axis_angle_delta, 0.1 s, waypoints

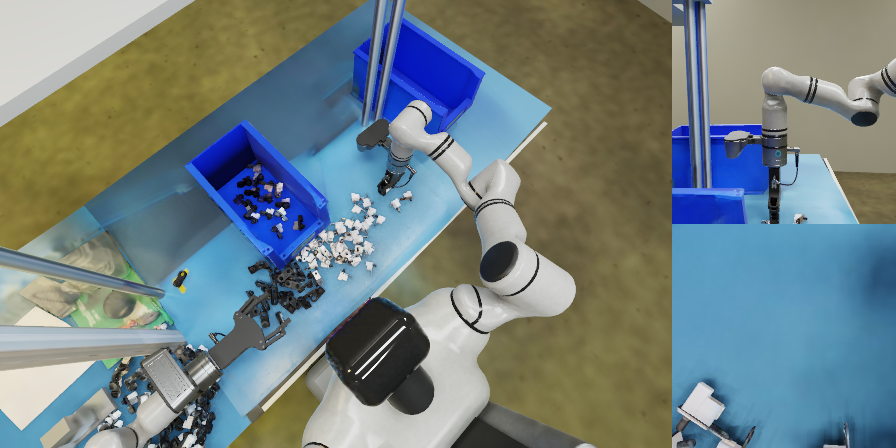R 322 -374 15, 0 1 -100, -3 -100 -1, 32. L 240 86 241, 0 -99 -14, -100 0 0, 61. Camera 122 27 907, 24 -22 -95, -68 -73 0

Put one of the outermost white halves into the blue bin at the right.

right position: -0.7 -1.0 3.2; rotation: -0.83 0.56 0.04 0.2; gripper: 0.0
left position: -0.1 0.0 0.0; rotation: -0.85 -0.04 0.52 0.4; gripper: 6.2
